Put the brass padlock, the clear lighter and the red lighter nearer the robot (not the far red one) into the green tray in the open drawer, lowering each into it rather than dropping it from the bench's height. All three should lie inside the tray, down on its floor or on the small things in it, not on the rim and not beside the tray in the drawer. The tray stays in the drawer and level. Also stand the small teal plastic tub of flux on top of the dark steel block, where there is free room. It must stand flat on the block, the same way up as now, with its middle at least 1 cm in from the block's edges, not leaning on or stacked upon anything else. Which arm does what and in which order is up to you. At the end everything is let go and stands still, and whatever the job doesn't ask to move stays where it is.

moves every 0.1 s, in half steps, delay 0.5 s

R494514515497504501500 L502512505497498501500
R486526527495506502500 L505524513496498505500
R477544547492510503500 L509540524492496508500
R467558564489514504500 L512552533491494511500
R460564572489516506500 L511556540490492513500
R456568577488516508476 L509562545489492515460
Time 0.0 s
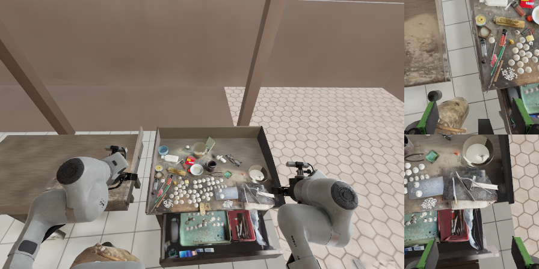C545 R595680344503587549600499496087e572636195 L417677358501587549600502494088e425635207

R455566578487516510476 L506564546488492517460
R456564581487518510476 L503566547486492516460
R465542565490514509490 L498550539490494513469
R464542567490514509500 L500548539490492513485
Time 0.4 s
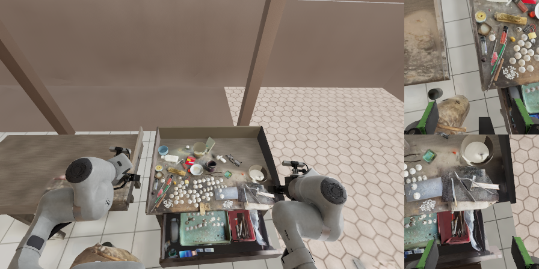C545 R593685348505588547600499492087e572631199 L419683359499589546600504495088e426632210

R462544571490514509500 L501548542491492516493
R460550576490518509500 L504552545490492518500
R466540564492514508500 L504538541492494514500
R466546568490514507500 L504542545490494513500
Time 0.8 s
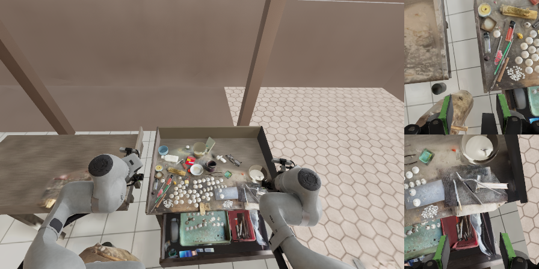C545 R588696357506591541599500485063e572621213 L421692364493591541600509497051e428625218

R467550571490516507500 L505546548489494515500
R466554577490518509500 L505554553489492515500
R474544565490516507500 L506542546490494513500
R475548568490516507500 L507546549491494511500
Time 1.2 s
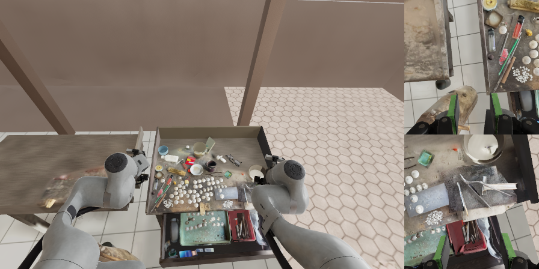C545 R584703365507593536598501479063e572614226 L423701368487592537599514500040e431620227

R473550571491516505500 L508548552490494513500
R470556579491518505500 L509554554489494515500
R476544566492514503500 L509544545493496512500
R478548569492514503500 L511548549492496509500
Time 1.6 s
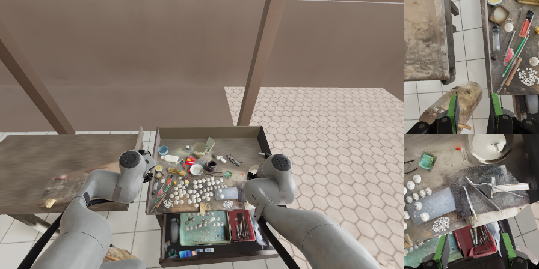C545 R579710372506595531596502474063e572610240 L424708372481593531598520501041e433615237

R480552572490516502500 L511552551491496511500
R476558579490516502500 L512556553490494513500
R480546566493514501500 L510546546492496509500
R478550569493514501500 L512550547492494509500
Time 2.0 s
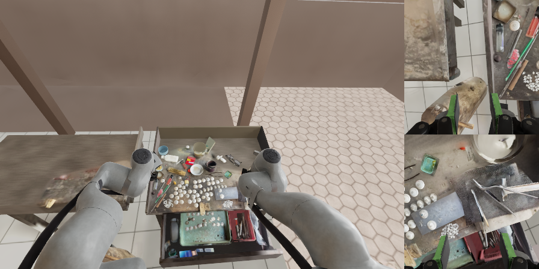C545 R574718380505596526594504467063e573609254 L425716376474593526597526503041e435611249

R478552571490514502500 L510552548491494511500
R473558576490516502500 L509558550487492514500
R477546562491512500500 L510546542489494510500
R475550563490514502500 L512550547489494510500
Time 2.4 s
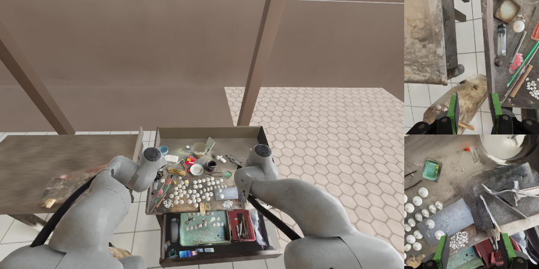C545 R570725387505598522592504461063e574610268 L427723381469593521595531504041e435609262

R471552566488514501500 L510552548491494511500
R467556571487516501500 L511558551489494515500
R472546560489512500500 L510548542491494511500
R473552562489514500500 L514552543491494511500
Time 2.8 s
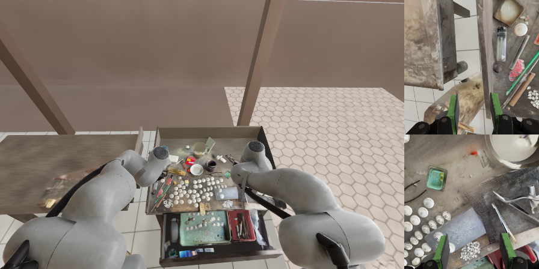C545 R567733396504598518589505455063e576613281 L428731385464592516593536504041e432609275

R474556565488514501500 L514556543491494511500
R474562569488516501500 L515562546489494515500
R481548557491514500500 L514550539491496511500
R482552556490512498500 L512548538493496512500
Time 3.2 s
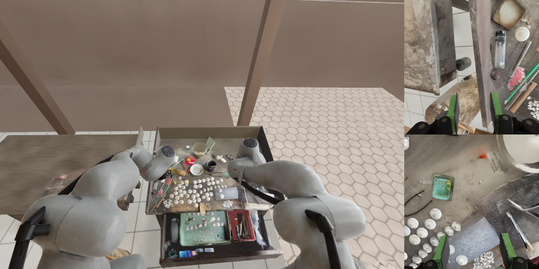C545 R562742405502599512586504449063e577619295 L430740390458590510591541505041e428612290

R485550548490512498500 L506542535495496511500
R484546546490512498500 L502536531495496511500
R488540543493512497500 L501532527495496511500
R490534537495510498500 L501526527497498512500
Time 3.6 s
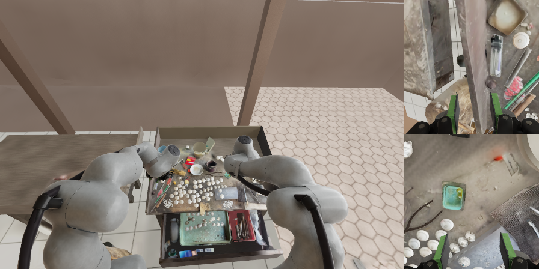C545 R559749411501600508583504444063e578625304 L431746393455589505589545505041e426616301

R494524528495508498500 L500518524500498511500
R497520523495506496500 L499514522500498509500
R496516518495506496500 L498510519500498509500
R496514518495506496500 L496508518500500509500
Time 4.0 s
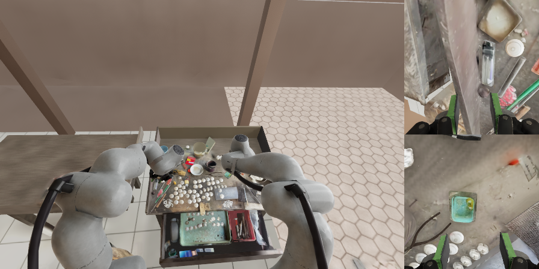C545 R556756417499600504580503440063e577632312 L433753396453588500588547505041e424621311

R495514517497506497500 L496508518500500509500
R496516518496506498500 L499510517500500509500
R497518516496506498500 L499512517500500509500
R499512513496506498500 L499508517500500509500
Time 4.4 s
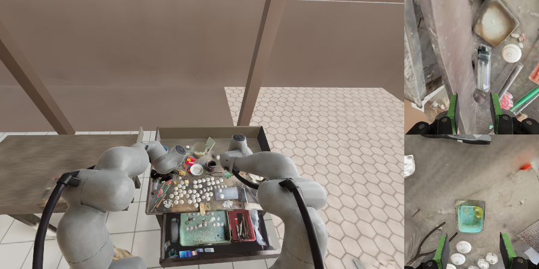C545 R555760420499600502579502438063e577636317 L433757397451587498587549505041e424624315

R498508510497506497500 L497506516500500509500
R499502508497506497500 L497502516501500507500
R499500506497504497500 L496500514501500507500
R499498506497504497500 L496498514503500508500
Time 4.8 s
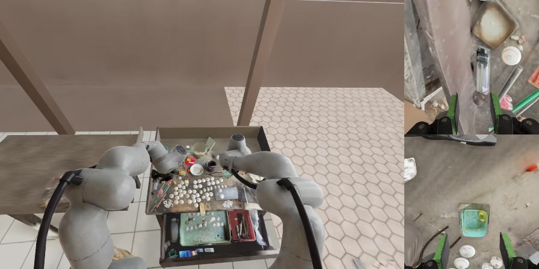C545 R554763422499600501578502437063e576639319 L433758398450587497586550505041e424626317

R500500504 L497498512503500508500
R499500506 L500498511
R498502504 L501500507
L498500504
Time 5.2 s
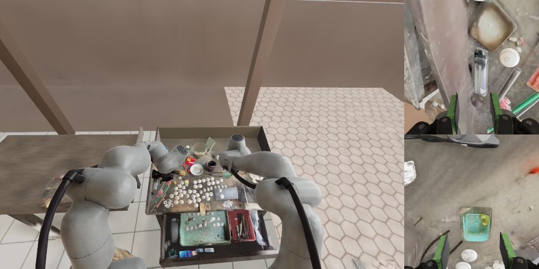C545 R554764422499600501577502437063e576640320 L434759398450586496586550504041e425627318

L497502501
hold
hold
hold
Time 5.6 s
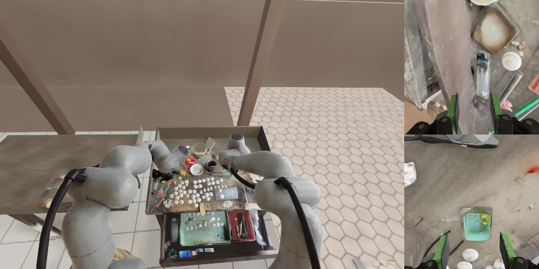C545 R553763423499600500576500436063e576640320 L433759400447585497585553505041e425627319

hold
hold
L494506499500500504460
L487516501500500511460
